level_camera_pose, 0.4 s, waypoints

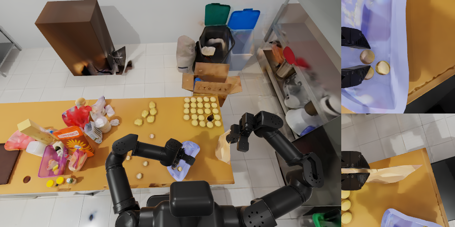R 353 989 353, 0 100 0, -97 0 24, 9. L 23 1196 271, 0 100 -1, -53 -1 -85, 37. Camera 1228, -1 87 49, 100 2 0
R588747338500600500403500524009 L506799318500600499447499415037

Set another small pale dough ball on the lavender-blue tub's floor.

R588747338500600500403500524000 L505789318500600500447500415053
